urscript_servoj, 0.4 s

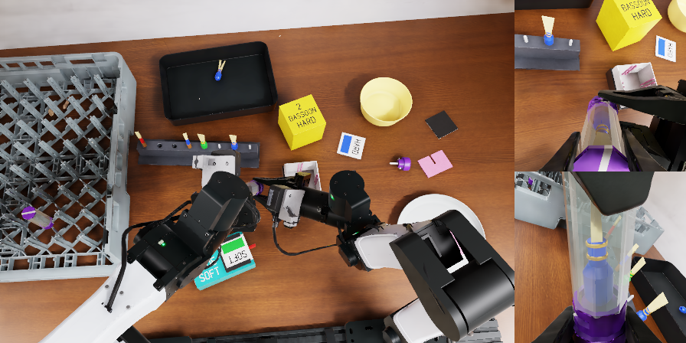R joints 24 96 20 62 -40 -39, 290 -2 129, 42 89 -18, 81 -29 50, 29. L joints -44 68 51 -29 -12 -37, 263 30 194, 61 -34 -71, -17 -94 30, 26. Camera 21 11 915, 36 -2 -93, -8 -100 -1
servoj([0.4115, 1.6798, 0.3537, 1.0889, -0.6957, -0.6770]) # right
rq_move(175) # right
servoj([-0.7699, 1.1919, 0.8958, -0.5115, -0.2032, -0.6385]) # left
rq_move(184) # left

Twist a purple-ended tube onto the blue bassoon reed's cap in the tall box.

servoj([0.4115, 1.6798, 0.3537, 1.0889, -0.7006, -0.6742]) # right
rq_move(255) # right
servoj([-0.7093, 1.1308, 0.8458, -0.4572, -0.0756, -0.2296]) # left
rq_move(255) # left
